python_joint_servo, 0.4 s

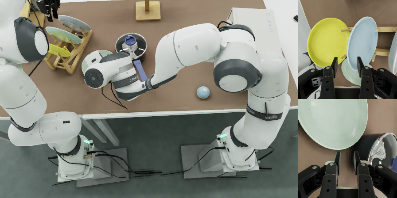R joints 51 26 22 -101 -60 123 32, 341 203 107, 63 0 -78, 75 -26 60, 26. L joints 2 15 -8 -82 10 74 -73, 531 453 261, -40 13 -91, 86 -29 -43, 42. Camera -234 23 988, 41 0 -91, -4 -100 -2
right.servo_j([0.891, 0.454, 0.389, -1.761, -1.043, 2.146, 0.560])
right.gripper.move(0.026)
left.servo_j([0.037, 0.263, -0.148, -1.429, 0.171, 1.294, -1.269])
left.gripper.move(0.042)

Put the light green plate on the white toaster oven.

right.servo_j([1.040, 0.497, 0.351, -1.859, -1.439, 2.177, 0.574])
right.gripper.move(0.025)
left.servo_j([0.037, 0.263, -0.148, -1.430, 0.171, 1.298, -1.269])
